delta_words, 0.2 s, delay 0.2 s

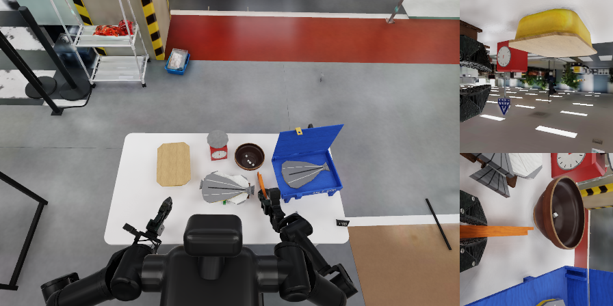R 207 1335 534, -13 59 80, 99 1 16, 16. L -249 1230 443, 38 0 93, 0 -100 0, 20. Camera 1374, 2 87 49, 100 -2 0

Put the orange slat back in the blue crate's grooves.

R right 1 up 35 away 3 tipaway 1 close 16 L tipaway 0 open 1
